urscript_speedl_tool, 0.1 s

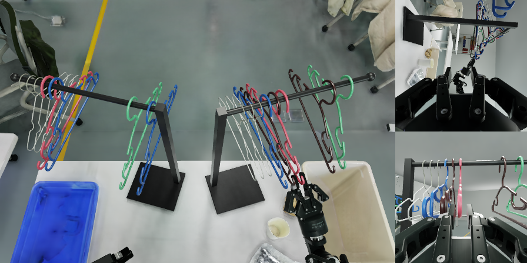R 283 794 277, -28 -45 85, 95 0 32, 22. L -214 886 83, 83 5 56, 0 -100 9, 39. Camera 1223, -1 88 48, 100 1 0

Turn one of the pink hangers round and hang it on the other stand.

speedl(in_tool([-0.003, 0.003, 0.006, 0.00, 0.06, 0.02]), a=5) # right
rq_move(255) # right
speedl(in_tool([0.000, 0.000, 0.000, 0.00, 0.00, 0.00]), a=5) # left
rq_move(137) # left
